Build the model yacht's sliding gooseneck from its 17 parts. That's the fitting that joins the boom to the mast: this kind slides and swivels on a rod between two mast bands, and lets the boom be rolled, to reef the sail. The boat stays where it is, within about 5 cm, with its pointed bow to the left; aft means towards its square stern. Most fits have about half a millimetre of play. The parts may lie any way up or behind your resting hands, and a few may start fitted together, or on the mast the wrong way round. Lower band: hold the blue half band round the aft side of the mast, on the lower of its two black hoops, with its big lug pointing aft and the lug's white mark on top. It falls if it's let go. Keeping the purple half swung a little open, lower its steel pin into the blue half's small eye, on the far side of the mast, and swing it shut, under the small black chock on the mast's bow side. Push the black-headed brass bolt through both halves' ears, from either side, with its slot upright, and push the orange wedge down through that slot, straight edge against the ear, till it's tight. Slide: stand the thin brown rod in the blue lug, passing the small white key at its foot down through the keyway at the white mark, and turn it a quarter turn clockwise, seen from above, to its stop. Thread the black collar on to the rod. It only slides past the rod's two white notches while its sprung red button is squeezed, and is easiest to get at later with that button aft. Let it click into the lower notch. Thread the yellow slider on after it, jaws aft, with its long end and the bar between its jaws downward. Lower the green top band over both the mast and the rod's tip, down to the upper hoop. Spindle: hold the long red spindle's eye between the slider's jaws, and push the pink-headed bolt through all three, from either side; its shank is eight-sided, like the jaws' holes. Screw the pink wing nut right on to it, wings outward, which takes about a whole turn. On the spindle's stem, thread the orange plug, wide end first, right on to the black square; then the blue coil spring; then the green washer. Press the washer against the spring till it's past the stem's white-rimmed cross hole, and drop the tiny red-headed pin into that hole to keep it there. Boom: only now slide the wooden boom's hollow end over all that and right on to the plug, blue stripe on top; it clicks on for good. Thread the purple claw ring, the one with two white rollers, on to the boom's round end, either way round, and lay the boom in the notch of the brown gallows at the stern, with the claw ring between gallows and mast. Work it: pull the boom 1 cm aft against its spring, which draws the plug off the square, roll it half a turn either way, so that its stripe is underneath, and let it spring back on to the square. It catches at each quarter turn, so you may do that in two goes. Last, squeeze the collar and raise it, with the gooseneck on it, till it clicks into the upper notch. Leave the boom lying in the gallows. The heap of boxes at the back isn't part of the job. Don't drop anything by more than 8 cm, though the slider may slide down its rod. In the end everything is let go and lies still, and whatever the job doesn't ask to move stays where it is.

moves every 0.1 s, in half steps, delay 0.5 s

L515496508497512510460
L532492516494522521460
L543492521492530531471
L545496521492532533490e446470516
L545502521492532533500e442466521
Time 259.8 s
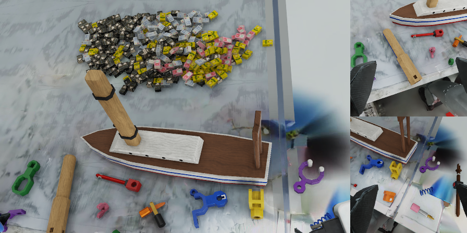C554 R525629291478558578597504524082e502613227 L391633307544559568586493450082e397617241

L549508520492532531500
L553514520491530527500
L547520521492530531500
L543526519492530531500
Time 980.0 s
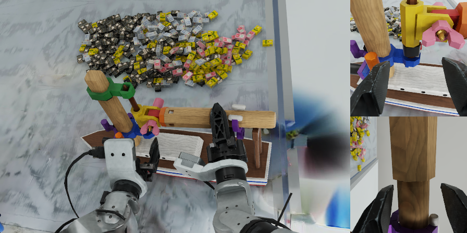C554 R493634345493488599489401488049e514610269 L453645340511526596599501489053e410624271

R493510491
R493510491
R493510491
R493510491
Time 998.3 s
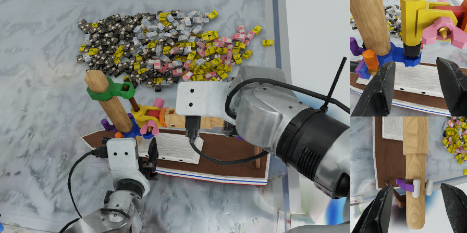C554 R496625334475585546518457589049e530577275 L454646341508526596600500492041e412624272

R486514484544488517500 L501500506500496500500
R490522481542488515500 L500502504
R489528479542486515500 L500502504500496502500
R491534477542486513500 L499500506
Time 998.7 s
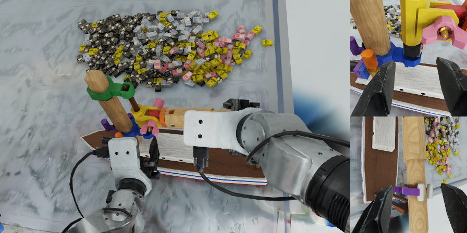C554 R494626331464568564518437576049e533578265 L454647342506526596600500493041e413625272

R493538473540488513500 L501500506502496500500
R495540472536488512500 L501500506
R496540470529490511500 L500498504
R497536472523492509500 L500498504
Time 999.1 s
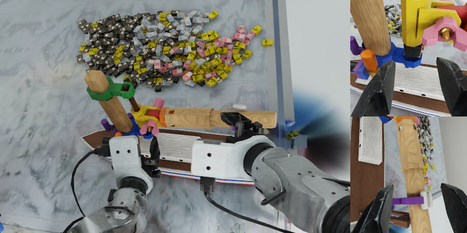C554 R492627330454544577521421557049e533583259 L454647342504527596600500495041e414625272

R499534474515494506500 L500498504502498500500
R499530476511494505500 L500498504
R499528478509496505500 L500496504
R498524480507496505500 L500496504
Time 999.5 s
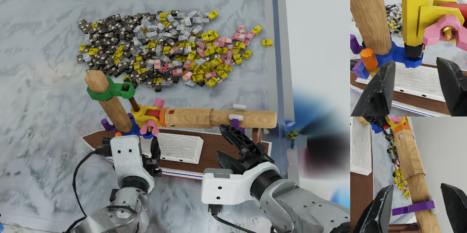C554 R491631328446518582525410536049e531592259 L454648343503527596600500497041e415625273

R496522482507496505500 L502498504
R498522482504496504500 L502498504
R496522482504496504500 L502498502500498500500
R498520482 L502496502
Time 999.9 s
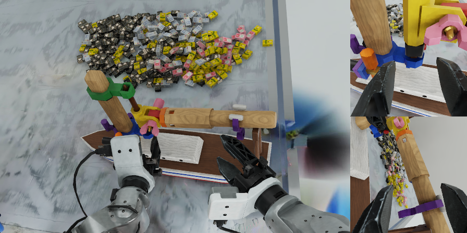C554 R491635326443505582527407525049e528598260 L453648343502527596600500498041e415625273

R496516484 L502496502
R498514486 L502496502
R496512486 L502496502
R496512486 L502496504
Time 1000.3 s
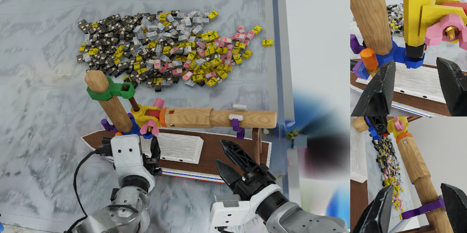C554 R490636325442498581529406518049e526601261 L453648343502527596600500498041e415625273

R497512488 L502496502
R497512488 L502496502
R496512486 L504496502
R496512486 L504496502
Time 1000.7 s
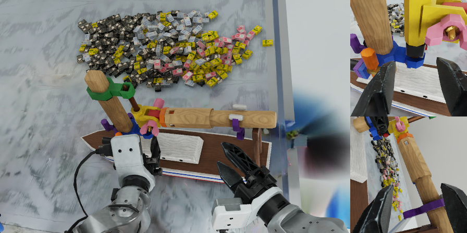C554 R490637325441497581529406517049e525602262 L453648343501527596600500499041e416625273

R494512487 L502496502
R494512487 L502496502
R496512486 L502496502
R496512486 L502496502
R496514486 L502496502
R496514486
R496514486
R497514488
R497512488
R497510488
R499510490
R499510490
R499510490
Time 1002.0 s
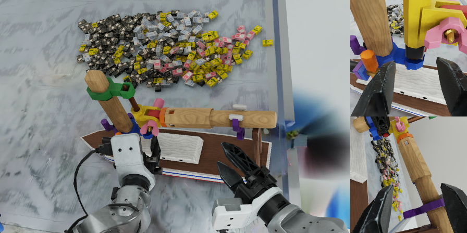C554 R490637325441497581529406517049e525602262 L453648344501526596600500499041e416625273

R499508490
R497508490
R497508490
R499508490 L500502504
R499508490 L501502508
R499508490 L499504510
R499508492 L497508510
R499510490 L497508510
R499510490 L499508512
R499510492 L497508512
R499510492 L497508510
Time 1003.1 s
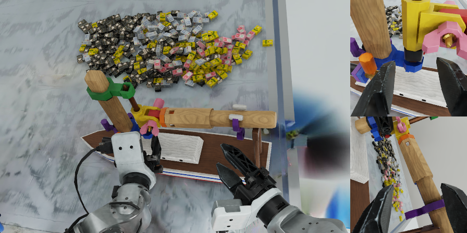C554 R490638324441497581529406517049e525602262 L454647345501526597600500499041e416624274

R499510490 L497508506
R499508490 L499506508
R499508492 L499506510
R499508492 L497506510
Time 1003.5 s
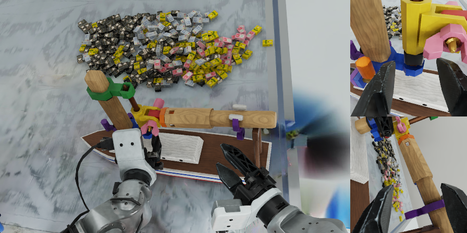C554 R490637324441497581529406517049e525602262 L454648347501526597600500499041e417624275

R499508492 L497508510
R499508492 L497508510
R499510492 L499508510
R499510492 L497508510
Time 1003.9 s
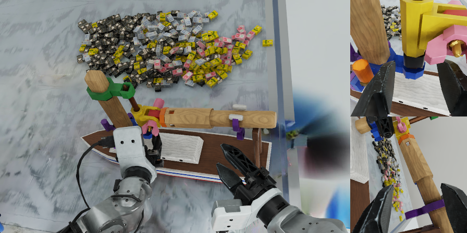C554 R490638324441497581529406517049e525602262 L454648348501526597600500499041e418624276

R499510490 L497506512
R499508492 L497506512
R499508492 L499506510
R499508492 L499506506
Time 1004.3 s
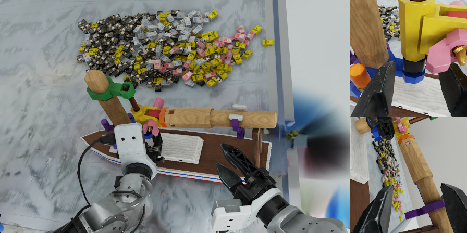C554 R490638324441497581529406517049e525602262 L454649350501526597600500499041e418623277

R499508492 L496504502
R499508490 L496504502
R499508492
R499506492
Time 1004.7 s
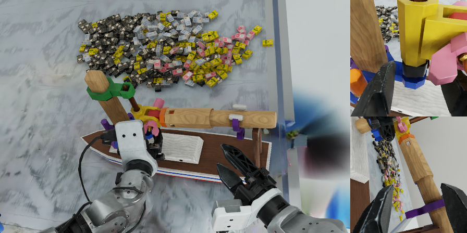C554 R490638324441497581529406518049e525602262 L454649352501526597600500499041e419623278

R499506494
R499504494
R499506494
R499506494
R499506494
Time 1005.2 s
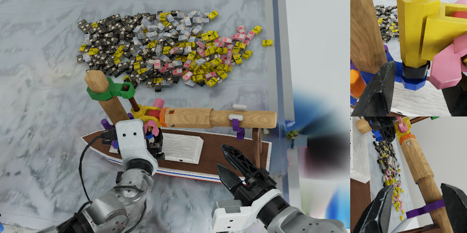C554 R490638324441497581529406518049e525602262 L454649352501526597600500499041e420623279

R499504494
R499504494
R500504496
R500504496
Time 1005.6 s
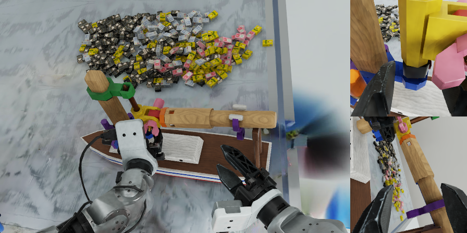C554 R490638324441497581529406518049e525602261 L454650352501526596600500499041e420623279

R500504496
R500502496
R500504496
R500504496
R500504496
R500504496
R500502496
R500504496
R500502496
R502504496
R500504496
R502504496 L500500500500502500460
R500504498 L500500500500502500460
R500504498 L500498498500500500473
R502504498 L502498498500500500477
R502504498 L502498498502500500477
R500502496 L504498498502500500477
L504498498
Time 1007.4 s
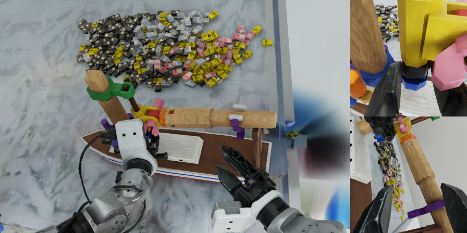C554 R490638323441498580529406518049e525602261 L454650352501526596600500499026e420623279

L504498500
L502496500
R502504498 L502496500
L504496500
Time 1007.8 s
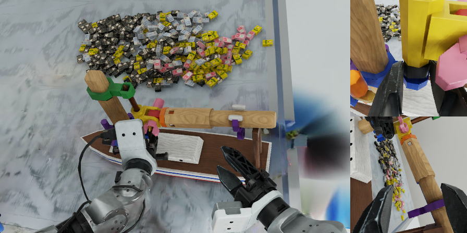C554 R490638323441498581529406519049e525602261 L453650352501527596600501499024e419623279

L502496500
L502496500
L504496500
L502496500
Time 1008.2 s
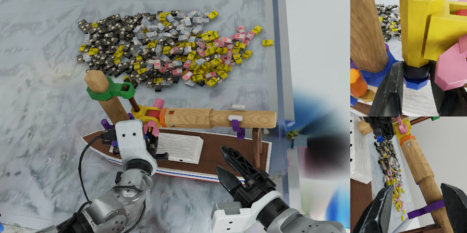C554 R490638323441498581529406519049e525602261 L453650352501527596600500499024e420623279

L502496500
L504496500
L502496500
L502496500
L504496500
L504496500
L502496500
L504496500
L502496500
L502496500
L502496500
L504496500
L502496500
L502496500
L502496500
L502496500
L504496498500514500490
L504496498500528500490
L508496497500538498490
L508498497500538496490
L508498497500536496490
L508498497498538496490
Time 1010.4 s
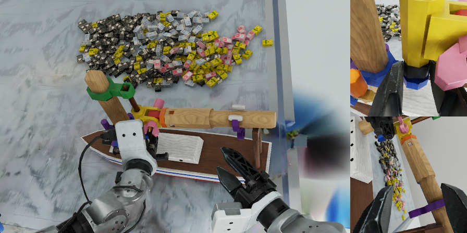C554 R490639323441498581529406519049e525602261 L453650352502527596600501498024e419623279

L506498497498524496490
L506498499497510494490
hold
hold
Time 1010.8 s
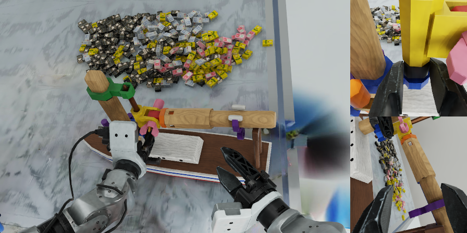C554 R490639323441498581529406519049e525602261 L454650352521526594597502477024e411622279

hold
hold
L502496500
L502494500
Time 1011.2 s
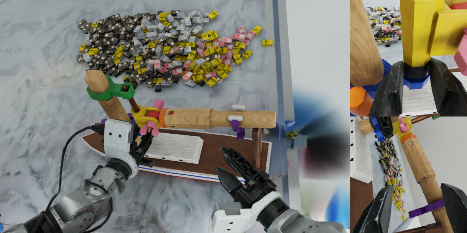C554 R490639323441498581529406519049e525602261 L454650352533527590594501465024e407621280

L502490500
L502486500
L502482502
L502482502
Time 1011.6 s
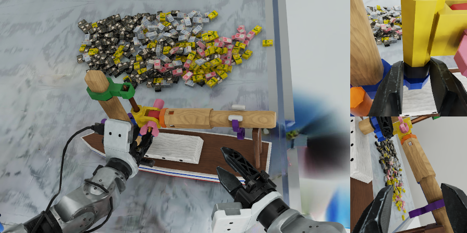C554 R490639323441498581529406519049e525602261 L454650352533527590594500466024e407621280

L500500500500500500490
L500500500
hold
hold
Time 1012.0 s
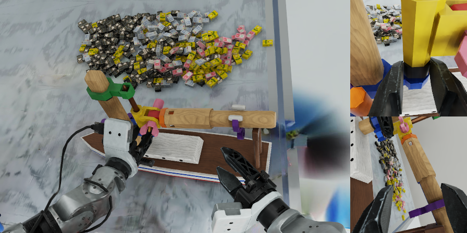C554 R490639323441498581529406519049e525602261 L454650352533528590594500465024e407621280

hold
L500496500
L500494500504500500490
L502490500
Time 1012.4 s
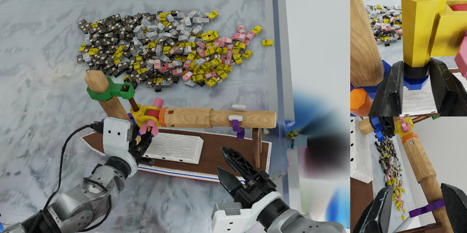C554 R490639323441498581529406519049e525602261 L454649352533529590594500466024e406621280

L500486500
L500482500
L502482500
L502484500
L502482500
L502480500
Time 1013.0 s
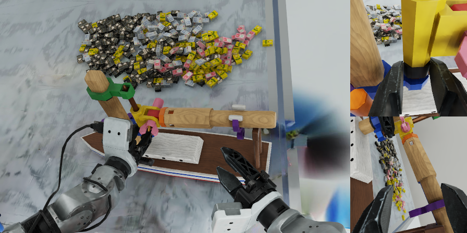C554 R490639323441498581529406519049e525602261 L454649352533529590594500466024e406621280

L500500500500500500490
L500500500
hold
hold
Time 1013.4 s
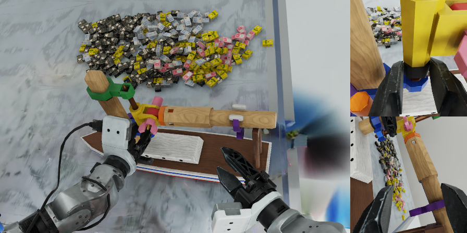C554 R490639323441498581529406519049e525602261 L454648352533528590594501465024e406621280

hold
L500498500
L500494500502500498490
L500492500
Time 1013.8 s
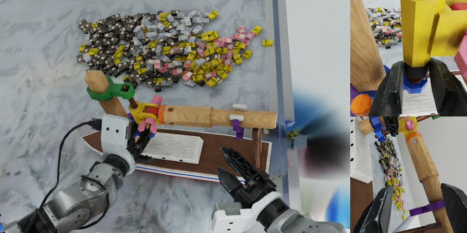C554 R490639323441498581529406519049e525602261 L454647352533528590594500465024e405621280

L500486500
L500484500
L500482500
L500500500500500500490
L500500500
hold
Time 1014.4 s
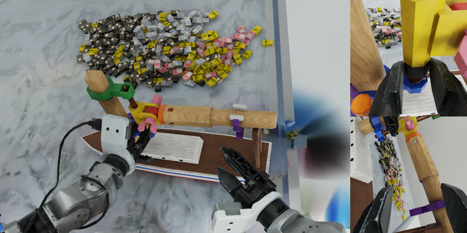C554 R490639323441498581529406519049e525602261 L454647352533528590594501465024e405621280

hold
hold
L500498500502500498490
L500496500503500494490
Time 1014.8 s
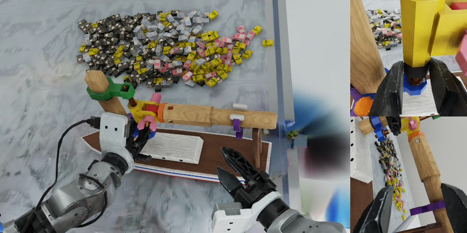C554 R490639323441498581529406519049e525602261 L454645352533528590594501465024e404620280

L500490500503500494490
L498488500
L498484500
L500486500
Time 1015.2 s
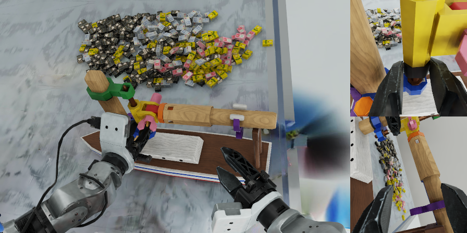C554 R490639323441498581529406519049e525602261 L454646352533529590594501465024e404620280

L500484500
L498488500
L500484500
L500484502
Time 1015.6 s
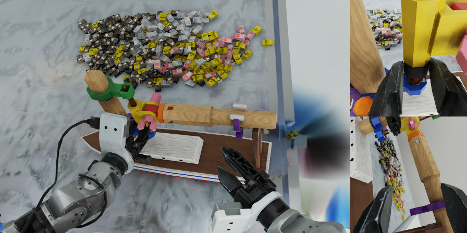C554 R490639323441498581529406519049e525602261 L454645352534528590594500465024e404620280

L500484500
L500484500
L500480500
L500500500500500500490
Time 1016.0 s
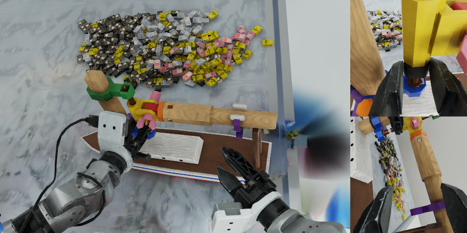C554 R490639323441498581529406519049e525602261 L454644352534528590594500465024e404620280

L500500500
hold
hold
hold
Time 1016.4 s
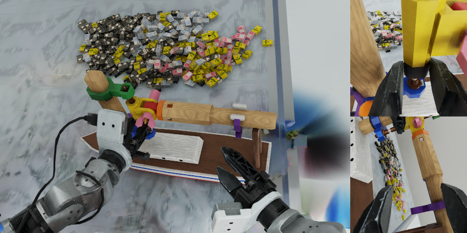C554 R490639323441498581529406519049e525602261 L454642352534528590594500465024e403620281

hold
L500496500502500498490
L500494500504500496490
L500490500
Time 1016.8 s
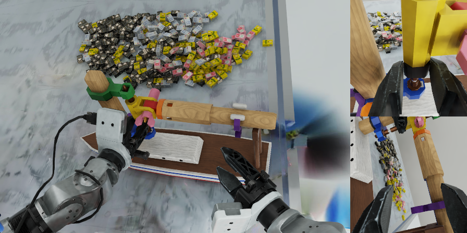C554 R490639323441498581529406519049e525602261 L454642352534528590593500464024e403620281

L500486500
L500486500
L500482500
L500482500
L500480500
L500484502
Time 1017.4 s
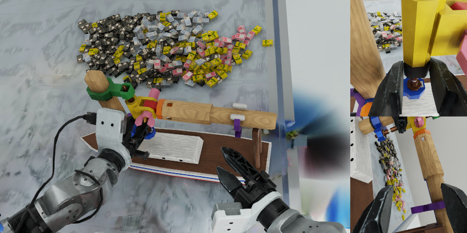C554 R490639323441498581529406519049e525602261 L454642352534528590593500464024e403620281

L500488502
L500492502
L500492502
L500492502
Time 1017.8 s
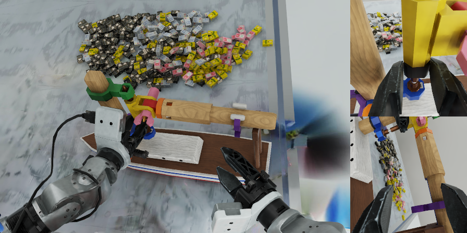C554 R490639323441498581529406519049e525602261 L454640352534528590593500464024e402619281

L500492502
L500492502
L500492502
L498490504
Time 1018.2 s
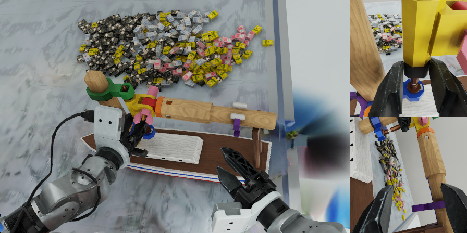C554 R490639323441498581529406519049e525602261 L454640352534528590593500464024e402619281

L497486506
L497486506
L497488506
L499488506
L497488506
L497488506
L497488506
L497488506
L497488506
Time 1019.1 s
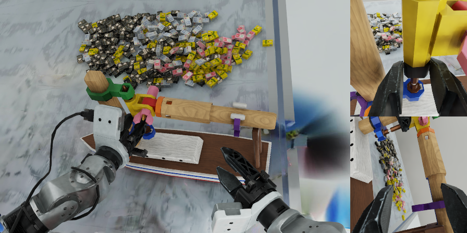C554 R490639323441498581529406519049e525602261 L454640352535529589593499464024e402619281

L497484508
L497482508
L497488506
L498496504
L498496504
L498496504
L498496504
L498496504
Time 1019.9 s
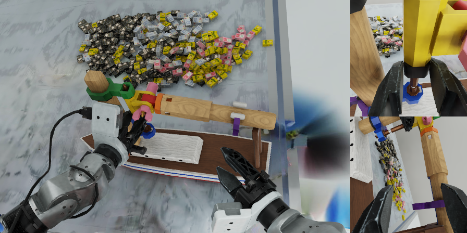C554 R490639323441498581529406519049e525602261 L454638352536527590593498464024e402619281

L498496504
L498498502
L498498502
hold
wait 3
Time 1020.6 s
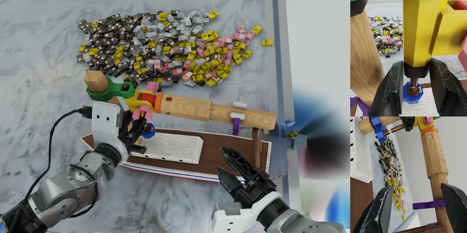C554 R490639323441498581529406519049e525602261 L454637352535527590593499464024e402619282

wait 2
L498502502
L498504502
L500508500
L500510500
L500510500
L500510500
L498510500
L498510500
L498510498
L498510498
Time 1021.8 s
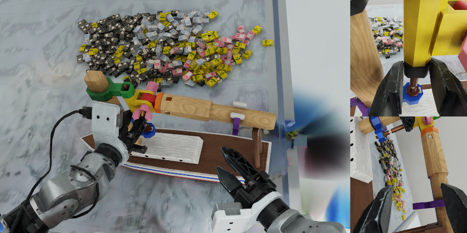C554 R490639323441498581529406519049e525602261 L454638353535526590593498464024e402619281

L500510498
L498510500
L498514498
L500516496
L499518494
L499522492
L499524492496500504490
L499526490496500504490
L499526490495502507490
